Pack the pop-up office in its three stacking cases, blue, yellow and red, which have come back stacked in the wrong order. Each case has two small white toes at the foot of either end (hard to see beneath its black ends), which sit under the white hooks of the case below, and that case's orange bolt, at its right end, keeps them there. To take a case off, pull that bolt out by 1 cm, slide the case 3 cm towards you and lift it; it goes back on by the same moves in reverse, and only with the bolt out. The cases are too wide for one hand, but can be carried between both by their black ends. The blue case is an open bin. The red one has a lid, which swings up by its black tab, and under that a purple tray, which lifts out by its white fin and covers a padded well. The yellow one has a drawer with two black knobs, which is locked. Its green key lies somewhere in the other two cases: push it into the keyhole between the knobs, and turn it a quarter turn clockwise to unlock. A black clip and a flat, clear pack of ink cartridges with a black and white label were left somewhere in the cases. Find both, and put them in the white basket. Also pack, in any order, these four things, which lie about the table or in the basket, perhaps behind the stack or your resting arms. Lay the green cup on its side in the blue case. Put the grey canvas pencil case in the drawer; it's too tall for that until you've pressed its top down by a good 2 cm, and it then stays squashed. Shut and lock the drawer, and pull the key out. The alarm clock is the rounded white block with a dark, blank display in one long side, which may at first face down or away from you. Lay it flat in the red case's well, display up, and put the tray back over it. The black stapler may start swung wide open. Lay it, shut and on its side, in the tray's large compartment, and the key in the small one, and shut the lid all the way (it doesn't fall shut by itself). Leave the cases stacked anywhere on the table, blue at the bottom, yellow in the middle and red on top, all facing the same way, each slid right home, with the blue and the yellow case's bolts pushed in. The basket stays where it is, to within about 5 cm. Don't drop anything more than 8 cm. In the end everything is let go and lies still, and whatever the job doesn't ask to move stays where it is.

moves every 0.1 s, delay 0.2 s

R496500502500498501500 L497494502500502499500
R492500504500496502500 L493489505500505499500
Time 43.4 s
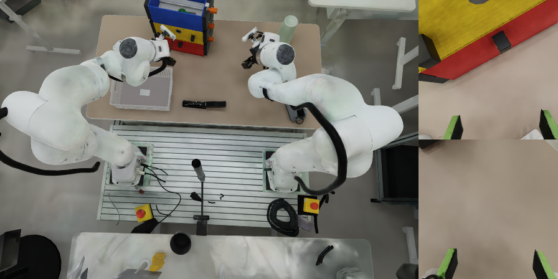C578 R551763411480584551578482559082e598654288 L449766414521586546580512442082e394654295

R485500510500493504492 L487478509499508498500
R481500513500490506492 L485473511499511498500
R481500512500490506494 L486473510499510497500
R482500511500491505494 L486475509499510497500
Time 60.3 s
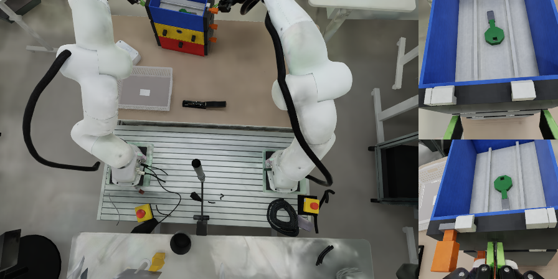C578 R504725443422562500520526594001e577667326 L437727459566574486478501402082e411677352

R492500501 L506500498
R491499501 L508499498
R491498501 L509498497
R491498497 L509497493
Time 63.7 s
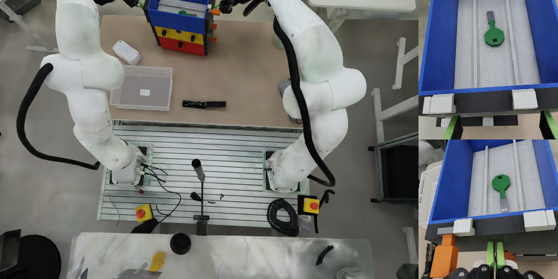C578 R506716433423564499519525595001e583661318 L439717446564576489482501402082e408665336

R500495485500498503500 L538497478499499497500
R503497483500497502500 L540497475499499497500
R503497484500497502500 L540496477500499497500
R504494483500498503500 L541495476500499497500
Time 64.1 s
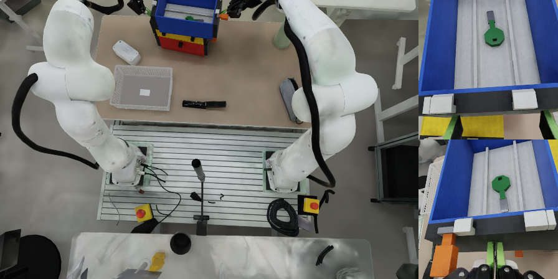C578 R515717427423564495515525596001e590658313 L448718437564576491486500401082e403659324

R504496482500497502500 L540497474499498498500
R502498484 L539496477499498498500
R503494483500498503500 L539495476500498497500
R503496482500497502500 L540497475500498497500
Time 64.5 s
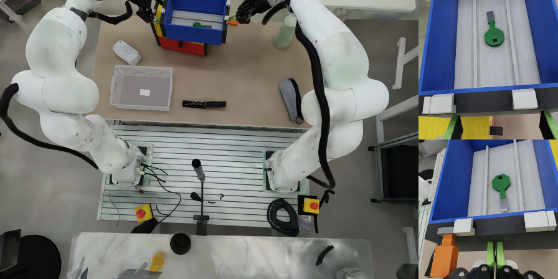C578 R524717421423563493512526596001e595656309 L457718428565576493490500401082e394656315

R503498483499497502500 L539496477500498497500
R502494482499497502500 L539495476500498497500
R503497482500497501500 L539496476500498498500
R502497483500497502500 L538495477
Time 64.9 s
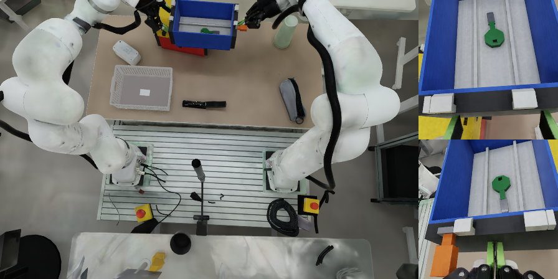C578 R531717415423563490509526596001e601655304 L464719421566575495492500400082e387655309

R502494482499497503500 L538495476500498498500
R503497481499497502500 L539496475500498499500
R502498483499497502500 L537494477
R501501482499497503500 L536502478501498497500
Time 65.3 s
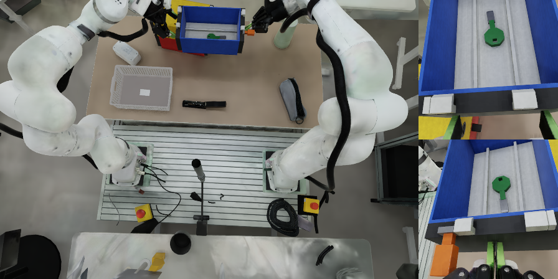C578 R539717410424564488506525597001e605655301 L471719414565576497495500400082e383655306

R500510483500497502500 L535510477500497498500
R497509486499498502500 L532506481500498498500
R492513488499498503500 L527510487501499498500
R488520491 L522518490
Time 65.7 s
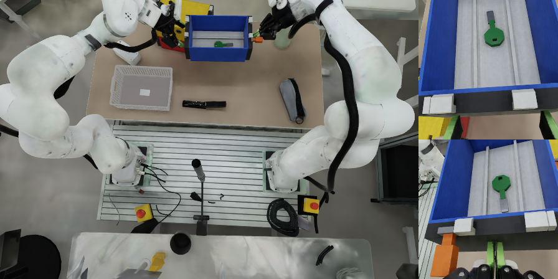C578 R547722404424563486503525597001e608655298 L479724405565576499499500400082e381655302

R488521492 L522517491
R489520494 L523517492
R488519493500499503500 L522518492501499497500
R487519493 L521518492
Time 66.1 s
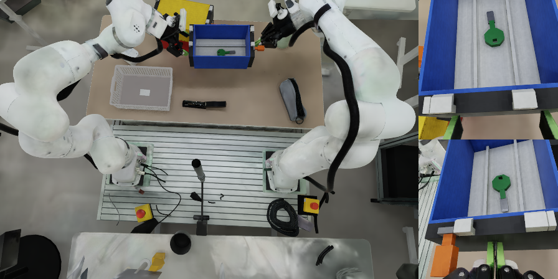C578 R549730403425564484502525597001e608655298 L481732403565576500500500400082e381655303

R487521494 L520519494
R486520494499498503500 L519517495
R486519493499498503500 L519516494
R487521495 L519518494
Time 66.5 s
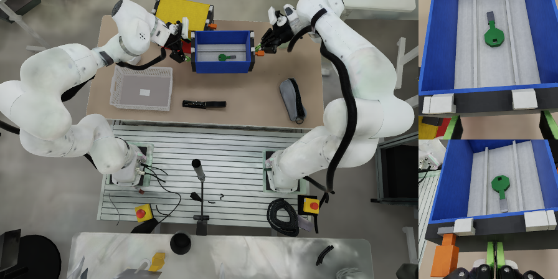C578 R551741401425564484501525597001e607655300 L483744401566575500501500400082e384655304

R487520494 L519517494
R487518493 L519516493
R488522495 L520518494500499499500
R487520494 L519518494
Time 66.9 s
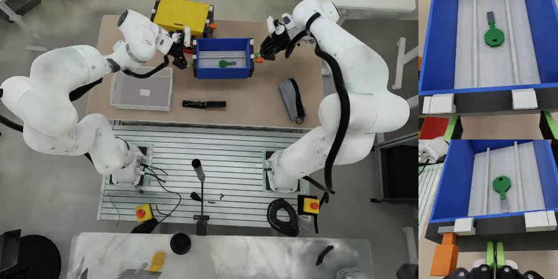C578 R552753400425564484500525597001e604655304 L484755400566575501501500400082e388655307

R486517493499499503500 L518516494
R487521494 L519517495
R487518494499498502500 L519513496
R487518493498498502500 L519515494
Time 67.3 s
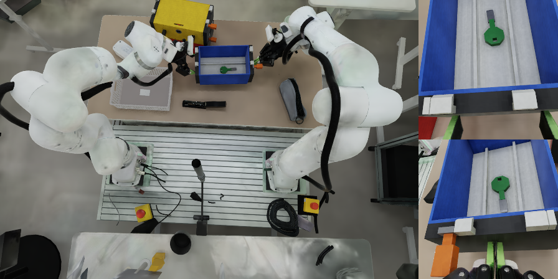C578 R553761399425564484500525597001e601656307 L485764398565576501502500400082e394655310

R488515495 L517512496
R487508496499499504500 L515505497
R488508495499499504500 L514506497
R488505496 L514503497
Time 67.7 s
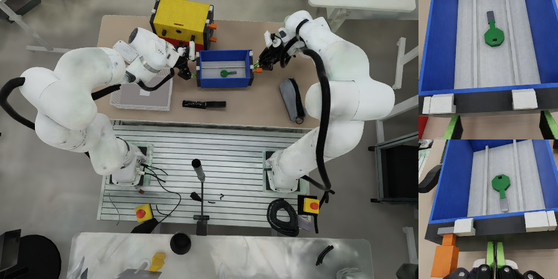C578 R554770399425564483499525597001e597657312 L486772397566576502503500400082e399655312

R489502497 L512499498
R490501498 L510498498
R491503497 L509501498
R493503498 L507501498
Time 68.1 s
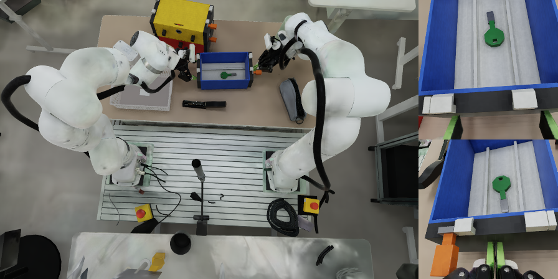C578 R555774398425563482499525597001e595658315 L486775397566575502503500400082e402656313

R495501498 L506500498
R498499499 L504497498
R500499499 L501497498
L501497498
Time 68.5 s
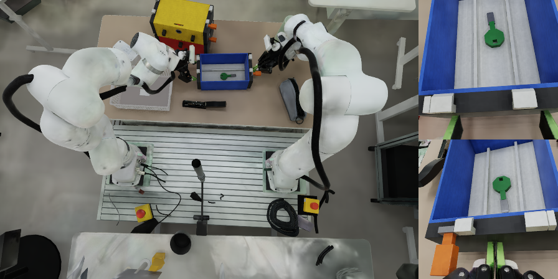C578 R554775398424563482498526597001e594658316 L486777397566575502503500400082e403656314

L501497498
L501499499
L501499499
L501499499
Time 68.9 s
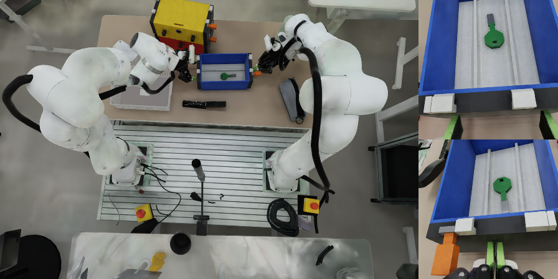C578 R555775398424562482498526597001e594658316 L486776397567574501502500400082e403656314

L501499499
L501499499
L501499499
L501499499
hold
R502500500 L498499499
R505500500 L496499499
R515495501 L484495499
R524491502 L474492499
R529473505501501501500 L479474499500499504500
R528460506502501503500 L491461499500499508500
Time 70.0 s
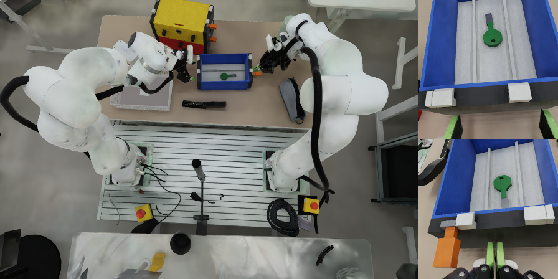C578 R559774398424562482498526597001e596658315 L482774396567574501502500400082e398655311

R521449509502501505500 L515457502500499513492
R516449511502501506500 L526466502498499515492
R510458511502501505500 L535480504498499514485
R509466509501502504500 L533489506499499512492
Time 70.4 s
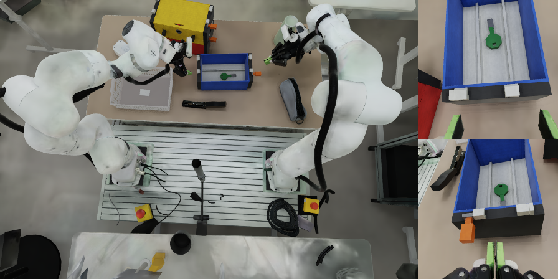C578 R567757401420557485498522597001e602656310 L483759396558581502502501400077e389654306

R510469507501502504500 L530496506499499510493
R507480505 L520497504499499506500
R508482508501501502514 L521496505499499506491
R510483511501501503505 L524496504500500508491
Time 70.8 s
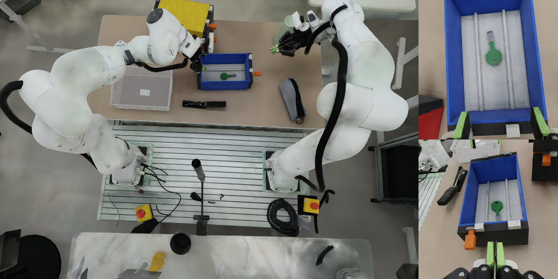C578 R571743405416553488498520598001e605656307 L498754396545589501502500400066e399655308

R514476515502501505500 L536492504500500511493
R511484509501500503494 L524496505499499507500
R513489513501501503511 L505500505
R518488520502502504511 L495502503
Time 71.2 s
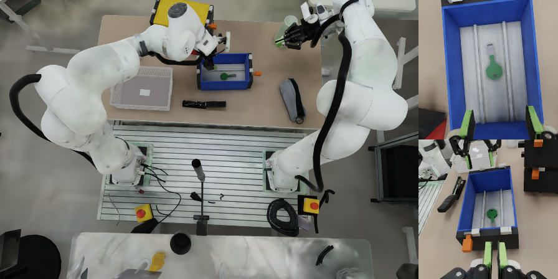C578 R575734410413548490498517598006e604657310 L510751396534594501502500400056e408656311

R521487521502502505508 L498501500
R521492521501501504515
R520497525501501504515
R525498528502501504512
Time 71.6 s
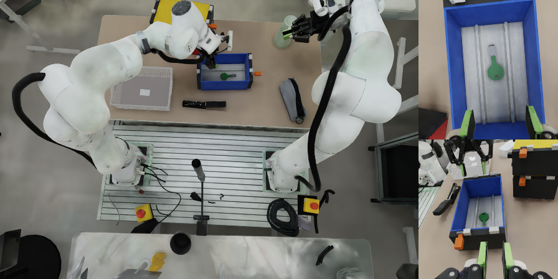C578 R581730416410544493500515599018e603659317 L509751397534594501502500400056e409656312

R525498527502501505520
R524497526502501504517
R525498528501501504514
R516499517501500502505
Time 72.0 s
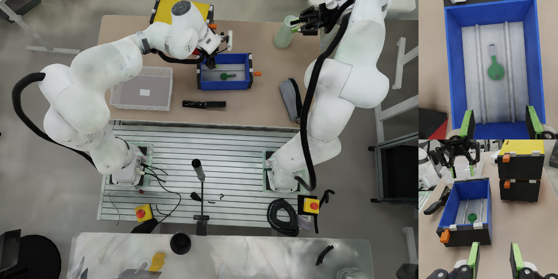C578 R591729428407537497501511599044e601666331 L509752397534594501502500400056e409656312

R515500517501500503516
R518499521502501503516
R526501528501502505513
R525508526501501505515
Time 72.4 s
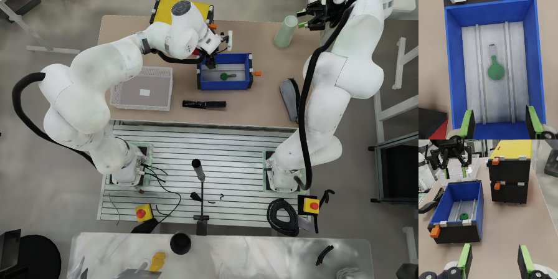C578 R598729436405533498501509600061e605674341 L509752397534594501502500400056e409656312

R520512525502501505511
R514510517502501503509
R512517512501501504505
R510523510502502505505
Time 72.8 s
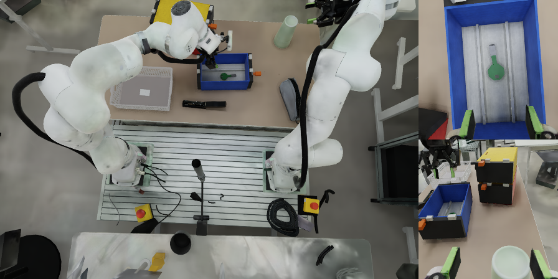C578 R606733445403526501502507600076e611683350 L509752397534594501502500400056e409656312

R508523509502502504500
R505526504502501503500
R501525501502501503500
R501531502501501504500
